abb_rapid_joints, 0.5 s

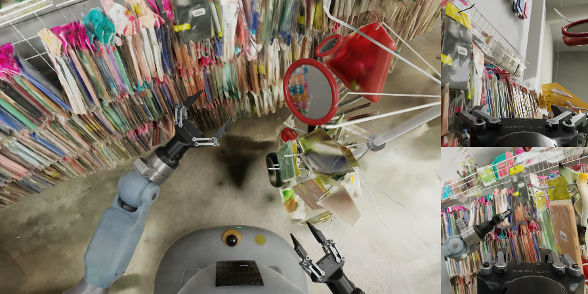R joints -147 81 52 134 43 30 -50, 165 -165 674, 84 54 -1, 52 -81 -27, 52. L joints 65 -60 -14 -114 -39 -7 23, 473 29 737, 65 -70 29, -75 -65 11, 103. Camera 187 30 1536, 22 -1 -98, -3 -100 0
T_ROB_R: MoveAbsJ [-146.9,80.6,52.1,134.3,42.5,29.7,-50.3], vmax, fine, tool0;
T_ROB_R: g_MoveTo 51.7;
T_ROB_L: MoveAbsJ [64.7,-59.9,-14.4,-114.3,-39.3,-6.5,22.6], vmax, fine, tool0;
T_ROB_L: g_MoveTo 103.1;

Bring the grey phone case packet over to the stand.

T_ROB_R: MoveAbsJ [-145.6,79.1,41.6,138.4,33.8,28.7,-39.1], vmax, fine, tool0;
T_ROB_R: g_MoveTo 52.3;
T_ROB_L: MoveAbsJ [61.0,-62.5,-15.9,-121.9,-36.1,6.0,7.0], vmax, fine, tool0;
T_ROB_L: g_MoveTo 103.5;
